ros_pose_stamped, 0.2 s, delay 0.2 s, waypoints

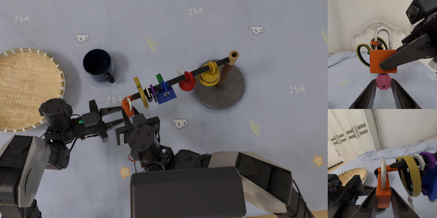R 364 111 191, 82 34 -45, 27 -94 -22, 20. L 366 129 156, 28 -93 -22, -96 -28 -2, 26. Camera 168 32 1002, 23 -2 -97, -8 -100 0
right_pose: {position: {x: 0.3636, y: 0.1111, z: 0.1909}, orientation: {x: -0.850, y: -0.062, z: -0.496, w: 0.165}}
right_gripper: {position: 0.0199}
left_pose: {position: {x: 0.3661, y: 0.1289, z: 0.1555}, orientation: {x: 0.622, y: -0.473, z: 0.502, w: 0.369}}
left_gripper: {position: 0.0261}

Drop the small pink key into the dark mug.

right_pose: {position: {x: 0.3637, y: 0.1106, z: 0.1919}, orientation: {x: -0.849, y: -0.064, z: -0.498, w: 0.165}}
right_gripper: {position: 0.0000}
left_pose: {position: {x: 0.3659, y: 0.1292, z: 0.1554}, orientation: {x: 0.620, y: -0.472, z: 0.503, w: 0.374}}
left_gripper: {position: 0.0400}
